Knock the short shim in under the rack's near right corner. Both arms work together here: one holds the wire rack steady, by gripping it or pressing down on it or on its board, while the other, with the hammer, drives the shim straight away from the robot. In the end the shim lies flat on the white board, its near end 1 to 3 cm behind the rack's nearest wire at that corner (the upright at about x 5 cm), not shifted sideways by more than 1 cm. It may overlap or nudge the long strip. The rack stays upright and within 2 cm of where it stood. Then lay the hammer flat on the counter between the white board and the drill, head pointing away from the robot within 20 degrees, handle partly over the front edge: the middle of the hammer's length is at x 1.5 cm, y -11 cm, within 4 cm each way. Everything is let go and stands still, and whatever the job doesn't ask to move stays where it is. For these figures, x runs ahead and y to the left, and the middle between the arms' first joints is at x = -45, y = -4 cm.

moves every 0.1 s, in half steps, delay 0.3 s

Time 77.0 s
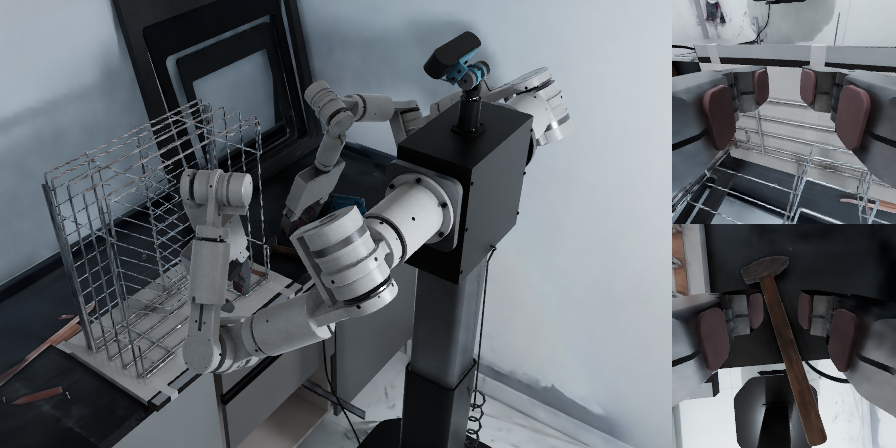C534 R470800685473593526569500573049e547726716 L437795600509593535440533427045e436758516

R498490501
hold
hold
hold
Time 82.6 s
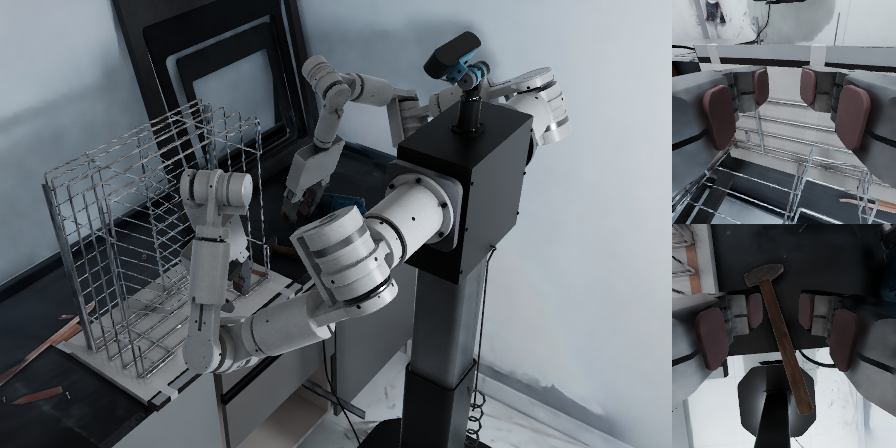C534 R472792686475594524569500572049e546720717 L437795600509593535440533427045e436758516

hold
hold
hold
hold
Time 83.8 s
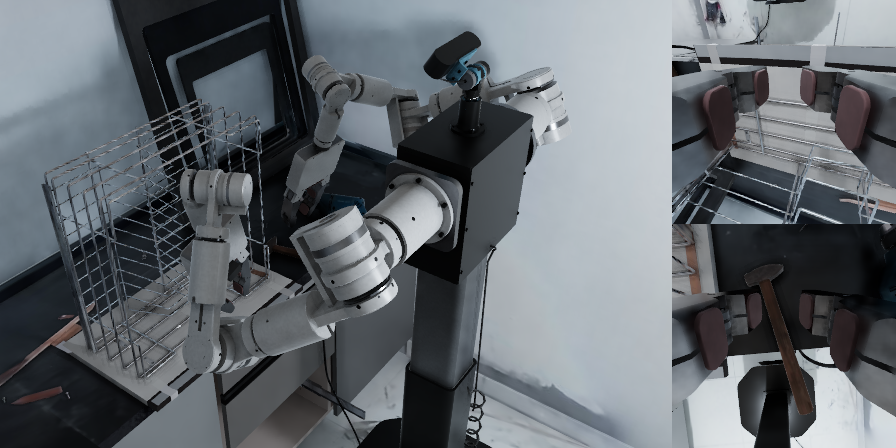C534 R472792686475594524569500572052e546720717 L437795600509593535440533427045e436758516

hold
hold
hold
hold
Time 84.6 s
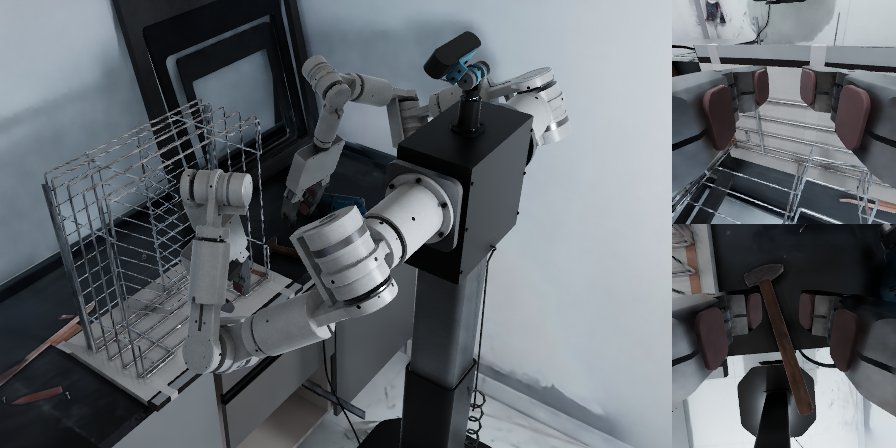C534 R472792686475594524569500572052e546720717 L437795600509593535440533427045e436758516

hold
hold
hold
hold
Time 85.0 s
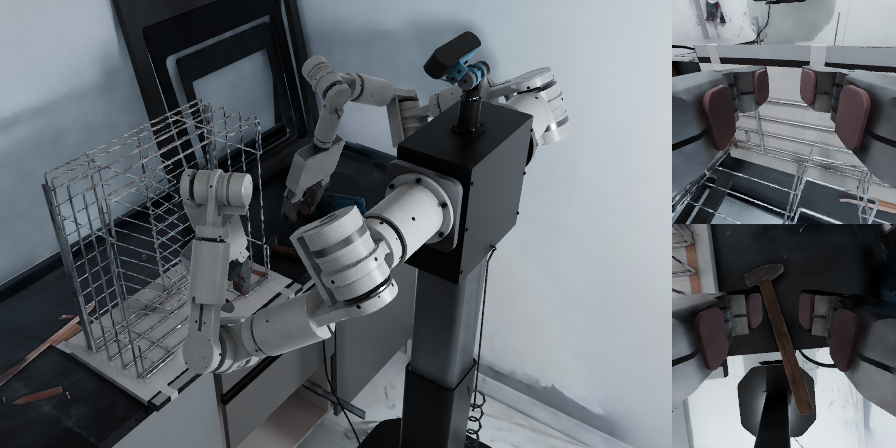C534 R472792686475594524569500572052e546720717 L437795600509593535440533427045e436758516

hold
hold
hold
hold
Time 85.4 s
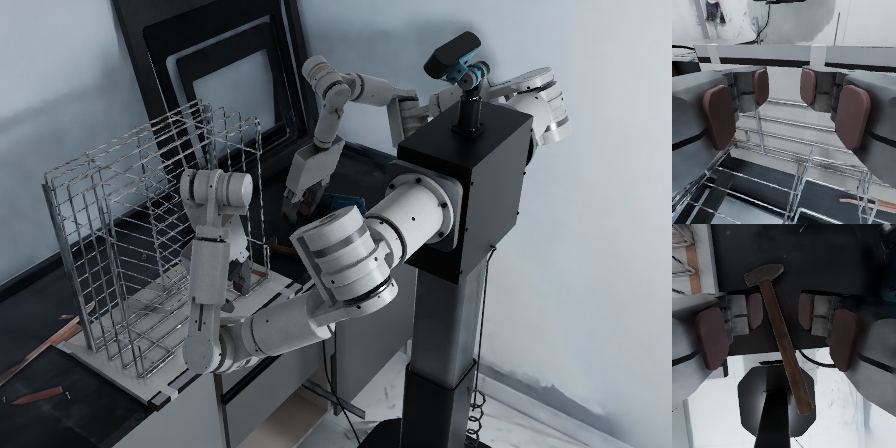C534 R472792686475594524569500572052e546720717 L437795600509593535440533427045e436758516

hold
hold
hold
hold
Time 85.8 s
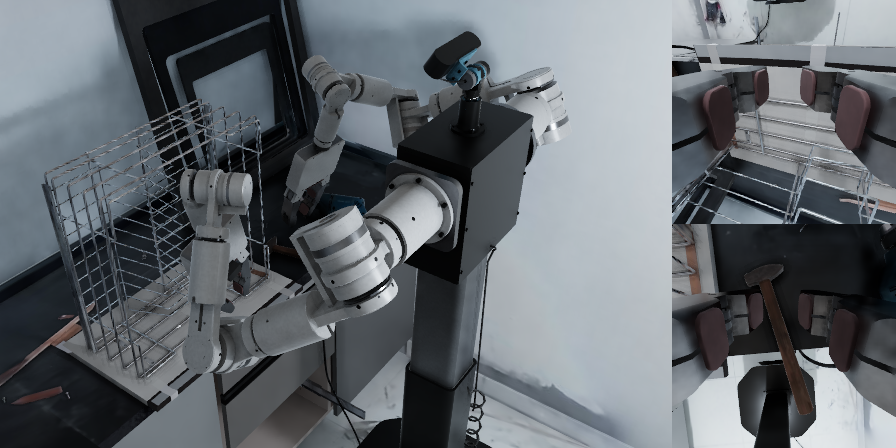C534 R472792686475594524569500572052e546720717 L437795600509593535440533427045e436758516

hold
hold
hold
hold
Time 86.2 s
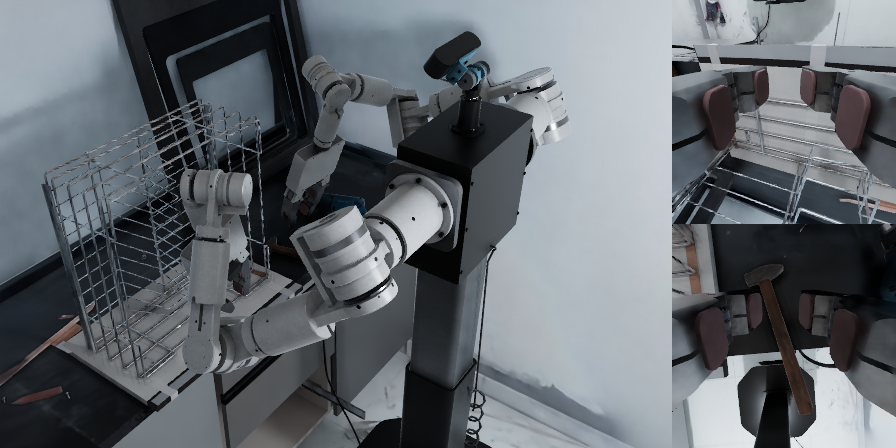C534 R472792686475594524569500572051e546720717 L437795600509593535440533427045e436758516

done
